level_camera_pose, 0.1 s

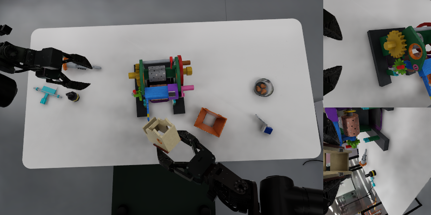R 1 671 12, -72 45 53, -68 -29 -68, 64. L -258 716 233, 56 83 4, -12 12 -99, 51. Camera 867, -1 99 17, 100 1 0
R500668253428545553432471432064 L436679308556583504488512401051

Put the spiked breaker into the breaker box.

R500664254427543554431462438051 L427681311549587509489517402052
